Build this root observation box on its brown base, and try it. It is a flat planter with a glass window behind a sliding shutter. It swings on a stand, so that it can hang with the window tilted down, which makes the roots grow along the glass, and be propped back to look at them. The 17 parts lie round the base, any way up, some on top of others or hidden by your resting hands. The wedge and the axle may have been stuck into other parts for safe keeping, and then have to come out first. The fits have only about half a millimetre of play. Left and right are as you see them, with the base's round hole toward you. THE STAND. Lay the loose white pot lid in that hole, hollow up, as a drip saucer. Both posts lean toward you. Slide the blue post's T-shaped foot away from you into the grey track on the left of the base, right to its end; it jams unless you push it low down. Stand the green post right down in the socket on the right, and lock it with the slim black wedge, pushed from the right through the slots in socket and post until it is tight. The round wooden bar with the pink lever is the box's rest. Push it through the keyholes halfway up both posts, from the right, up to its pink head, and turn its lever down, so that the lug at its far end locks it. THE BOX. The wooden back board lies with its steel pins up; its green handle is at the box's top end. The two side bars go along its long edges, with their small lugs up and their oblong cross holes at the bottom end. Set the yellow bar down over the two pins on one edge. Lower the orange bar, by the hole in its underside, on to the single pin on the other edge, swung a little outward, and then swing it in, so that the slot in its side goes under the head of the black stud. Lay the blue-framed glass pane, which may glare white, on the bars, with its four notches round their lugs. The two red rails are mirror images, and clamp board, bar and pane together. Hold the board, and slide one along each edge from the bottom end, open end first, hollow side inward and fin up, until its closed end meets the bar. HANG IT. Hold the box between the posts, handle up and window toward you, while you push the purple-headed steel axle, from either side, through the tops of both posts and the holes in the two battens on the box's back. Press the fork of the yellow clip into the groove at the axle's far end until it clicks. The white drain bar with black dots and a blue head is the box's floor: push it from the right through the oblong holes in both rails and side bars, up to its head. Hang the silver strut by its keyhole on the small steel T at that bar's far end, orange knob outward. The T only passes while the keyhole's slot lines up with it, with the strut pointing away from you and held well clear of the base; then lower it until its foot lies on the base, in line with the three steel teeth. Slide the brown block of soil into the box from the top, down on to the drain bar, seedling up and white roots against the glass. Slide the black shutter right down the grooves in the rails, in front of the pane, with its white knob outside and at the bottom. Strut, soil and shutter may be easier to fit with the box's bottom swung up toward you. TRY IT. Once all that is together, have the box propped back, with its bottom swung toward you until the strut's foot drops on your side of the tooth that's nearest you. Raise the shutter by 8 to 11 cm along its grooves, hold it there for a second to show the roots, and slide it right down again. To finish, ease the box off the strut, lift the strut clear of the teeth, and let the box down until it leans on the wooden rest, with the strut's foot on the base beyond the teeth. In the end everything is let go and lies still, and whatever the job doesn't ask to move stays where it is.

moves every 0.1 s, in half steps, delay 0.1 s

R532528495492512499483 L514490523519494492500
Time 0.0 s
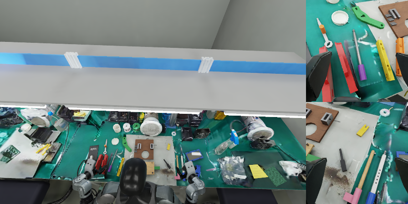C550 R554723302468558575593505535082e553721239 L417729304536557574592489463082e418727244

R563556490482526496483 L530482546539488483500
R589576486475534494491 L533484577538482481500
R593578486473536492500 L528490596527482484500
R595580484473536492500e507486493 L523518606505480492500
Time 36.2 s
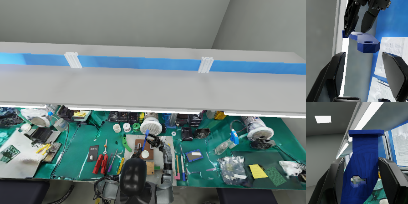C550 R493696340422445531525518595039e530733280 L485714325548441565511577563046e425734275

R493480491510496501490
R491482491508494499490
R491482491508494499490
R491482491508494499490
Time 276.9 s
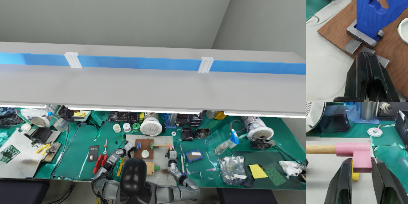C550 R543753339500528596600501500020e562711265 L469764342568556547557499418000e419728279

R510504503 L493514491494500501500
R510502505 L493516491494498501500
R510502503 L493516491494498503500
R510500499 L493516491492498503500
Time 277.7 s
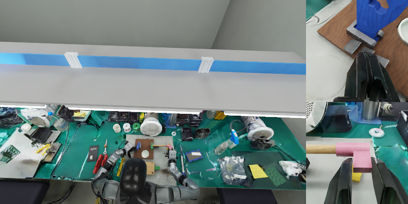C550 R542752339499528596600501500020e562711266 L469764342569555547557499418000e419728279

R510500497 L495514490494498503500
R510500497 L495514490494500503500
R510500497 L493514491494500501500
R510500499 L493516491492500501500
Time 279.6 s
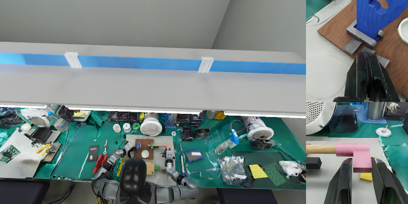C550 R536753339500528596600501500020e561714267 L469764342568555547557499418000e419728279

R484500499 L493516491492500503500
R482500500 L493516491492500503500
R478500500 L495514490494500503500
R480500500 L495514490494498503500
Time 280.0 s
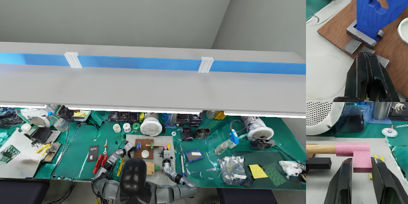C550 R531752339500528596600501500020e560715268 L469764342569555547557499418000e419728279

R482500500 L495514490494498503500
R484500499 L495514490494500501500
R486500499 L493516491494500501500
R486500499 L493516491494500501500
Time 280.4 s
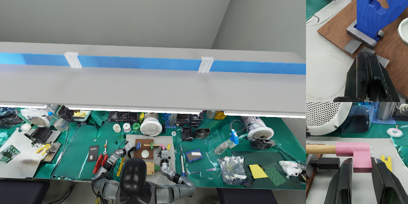C550 R527752339500528596600501499020e558717269 L469764342568556547557499418000e419728279

R488500499 L493514491494498503500
R488502499 L493514491494498503500
R492500499 L495516490492498503500
R492500501 L493516491492500503500
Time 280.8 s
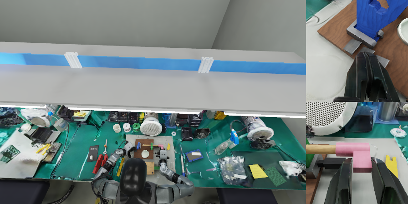C550 R525752339500528596600501499020e557718270 L469764342569555547557499418000e419728279

R494500501 L493514491494500503500
R494502499e494510495 L493514493494500503500
R492502501e494510497 L495514490494500503500
R492500501 L493516491492498503500
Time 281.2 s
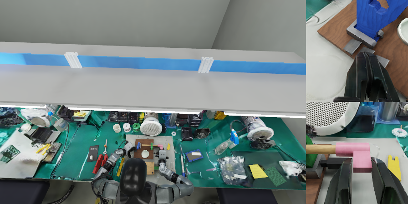C550 R523752339501528596600501499020e557719271 L469764342569555547557499418000e419728279

R496500500 L493514491494498503500
R496500500 L495514490494500503500
R494500501 L495514490494500503500
R494500501 L493514491494500501500
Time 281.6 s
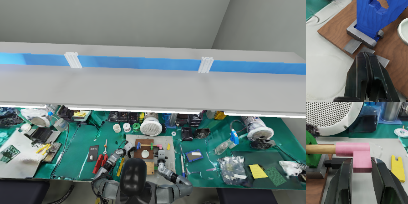C550 R522752339501528596600501499020e556720271 L469764342568556547557499418000e419728279

R492502501 L493514491494500501500
R490502501 L493516491494500503500
R490500499 L493516491492498503500
L493516491492498503500
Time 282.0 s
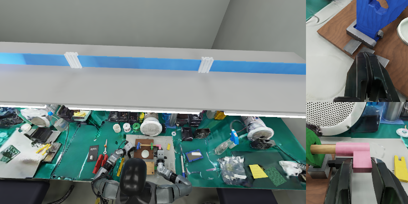C550 R520752339501528596600501499020e555721271 L469764342569555547557499418000e419728279

L493514491494498503500
L493514491494500503500
L495514490494500503500
L493516491494500503500
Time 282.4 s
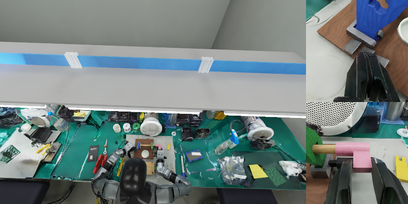C550 R520752339501528596600500499020e555721271 L469764342569555547557499418000e419728279

L493516491492500503500
L493516491492500503500
L493516491492498503500
L495514492494498503500
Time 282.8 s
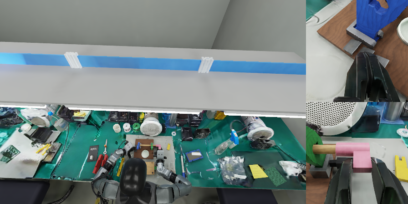C550 R520752339501528596600500499020e555721271 L469764342569555547557499418000e419728279

L495514490494500503500
L495514490494500503500
L495514490494500501500
L495514490494500503500
R496500500 L493516491494498503500
R494500501 L493516491494498503500
R492500501 L493514491494498503500
R492500501 L495516490492500503500
R492500501 L495516490492500503500
R492500501 L493514491494500503500
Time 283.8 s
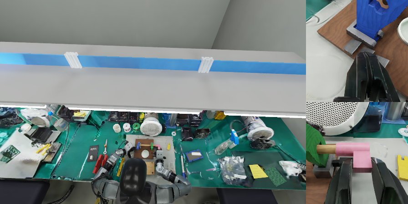C550 R518752339501528596600501499020e554722272 L469764342568556547557499418000e419728279

R492500501 L493514491494500501500
R490500501 L495514490494500501500
R490500501 L493516491494498503500
R490500501 L493516491492498503500
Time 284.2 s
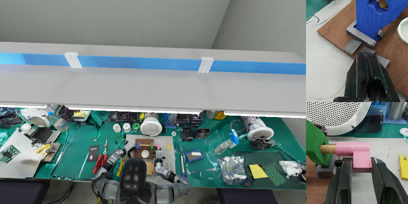C550 R517752339501528596600501498020e553723272 L469764342569555547557499418000e419728279

R492500501 L493516491492498503500
R494500503 L495514490494500503500
L493514491494500503500
L493514491494500503500
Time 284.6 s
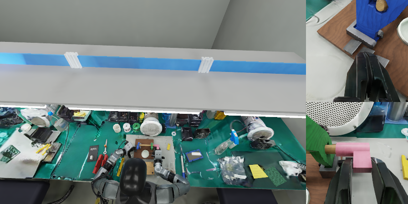C550 R516752339501528596600501499020e553723273 L469764342569555547557499418000e419728279

L495514490494500503500
L493514491494498503500
L493516491492498503500
L495514490494500503500
L493514491494500503500
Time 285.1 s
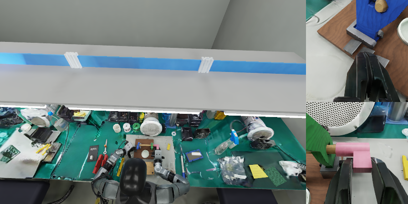C550 R516752339501528596600500499020e552723273 L469764342568555547557499418000e419728279

L493514491494500503500
L493516491492500503500
L493516491492500503500
L495514490494500501500
L495514490494500501500
L493516491494498503500
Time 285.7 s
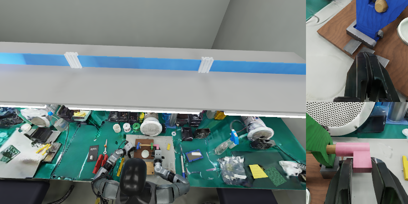C550 R516752339501528596600500499020e552723273 L469764342569555547557499418000e419728279

R496500498 L493516491494498503500
R494500499498498502490 L493516491494498503500
R492500499 L495516490492500503500
R490500499 L493516491492500503500
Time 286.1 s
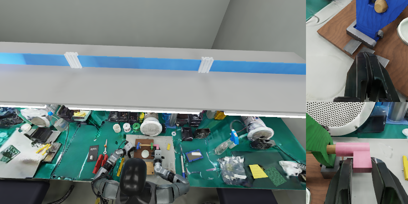C550 R515752339501528596600500499020e552723273 L469764342569555547557499418000e419728279

R490500499 L493514491492498503500
R486500499 L495514490494498503500
R488500499 L495514490494498503500
R488500499 L493514493
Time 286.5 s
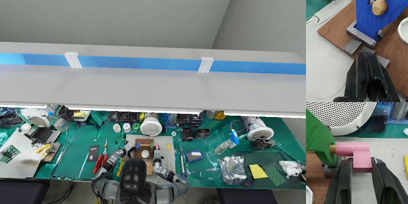C550 R514752339501528596600501499020e552724273 L469764342568556547557499418000e419728279

R488500499 L493514491494500501500
R486498499 L493516491494500501500
R484500499 L493516491494500503500
R484500499 L493516491494498503500
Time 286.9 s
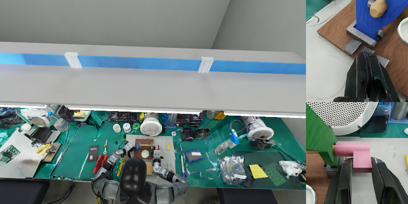C550 R513752339501529596600501499020e551724274 L469764342569555547557499418000e419728279

R490500501 L493516491492498503500
R492500501 L493516491492498503500
R492500501 L495514490494500503500
R492498499 L493514491494500503500
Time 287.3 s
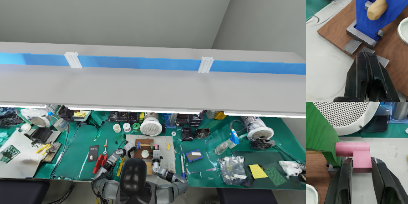C550 R513752339502529596600501498020e551725274 L469764342569555547557499418000e419728279

R492500499 L495514490494500503500
R492500499 L495514490494500503500
R492498501 L495514490494500503500
R492498501 L495514490494500503500
R492500499 L493514491494500503500
R492500499 L495514492494500503500
R492498501 L495514492494498501500
R492498501 L495514492494498501500
R492500499 L495512492494498501500
R494500501 L495514492494500503500
R498500500 L495514492494500503500
R502500500500500500490 L495514492494498503500
R502500500 L495512492494498503500
R502502500 L495512492494498503500
L495512492494500501500
R502500500 L495512492
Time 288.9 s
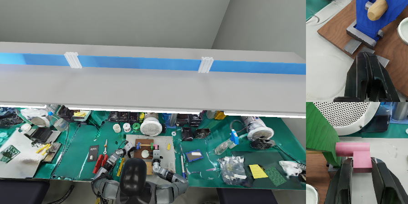C550 R513752339501529596600500499020e551724274 L469764342568556547557500418000e419728279

R500500500 L495514492494500501500
L495514492494498503500
L495514492494498503500
L495512492494498503500
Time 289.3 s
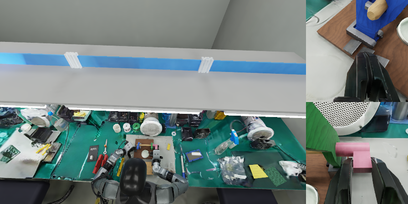C550 R513752339501529596600501498020e551724274 L469764342569555547557499418000e419728279

L495512492494498501500
L495512492494500501500
L495512492
L495514492494500503500
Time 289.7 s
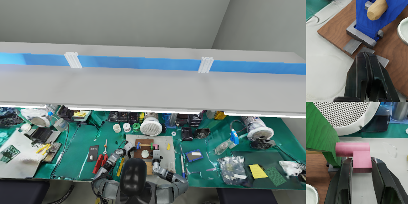C550 R513752339501529596600501498020e551724274 L469764342569555547557499418000e419728279

L495514492494498503500
L495512492494498503500
L495512492494498503500
L495514492494500501500
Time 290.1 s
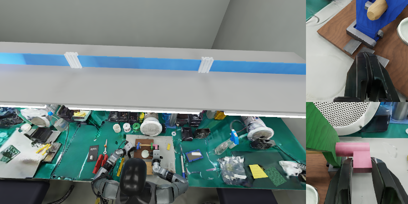C550 R513752339501529596600501498020e551724274 L469764342568555547557499418000e419728279

L495512492494500501500
L495512492494500501500
R500500500500500500522 L495514492494498503500
R500500500500500500522 L495514492494498503500
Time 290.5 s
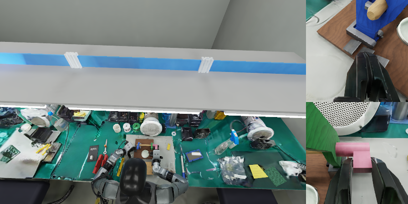C550 R513752339501529596600500498021e551724274 L469764342569555547557499418000e419728279

R500500500500500502518 L495514492494498503500
L495512492494498503500
L495512492494498503500
L495512492494500501500
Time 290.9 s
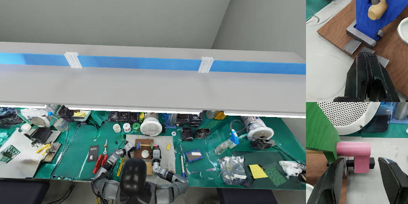C550 R513753339501529596600500499041e551724274 L469764342569555547557499418000e419728279

L495512492
L495512492
L495512492
L495512492
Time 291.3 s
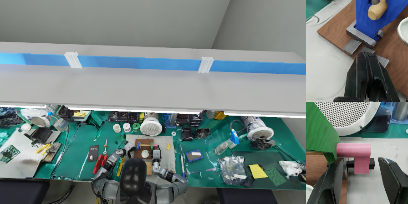C550 R513752339501528596600501498041e551724274 L469764342569555547557499418000e419728279

L495512492
L495512492
L495512492
L495512492
L497508494
L497508494
L497508494
L497508494
L499506494
L499508494
L497508494
L497508494
L497508494
L497508494
R499498492 L497508494
R499496486 L497508494
R498494482 L497508494
R499494484 L497508494
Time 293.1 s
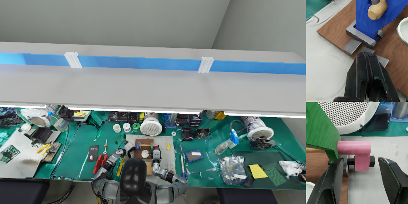C550 R512752338501529596600502498041e551725273 L469764342569555547557499418000e419728279

R499494484 L499508494
R499494486 L499508494
R499496488 L497508494
R499496488 L497508494
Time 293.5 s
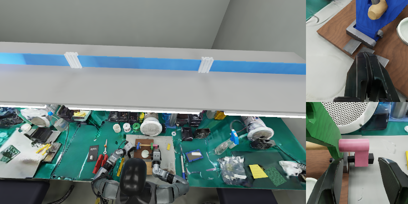C550 R512751336501529596600503498041e552724272 L469764342569555547557499418000e419728279

R501498488 L499508494
R501498488 L499508494
R499498490 L497508494
R499496490 L499508494
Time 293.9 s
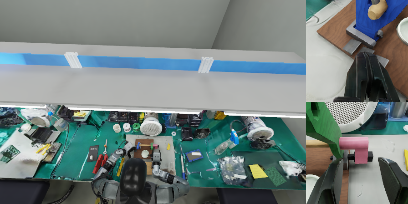C550 R512751334501529596600503498041e552724271 L469764342569555547557499418000e419728279

R499498488 L499508494
R499498488 L497508494
R499498488 L499508494
R499498490 L499508494
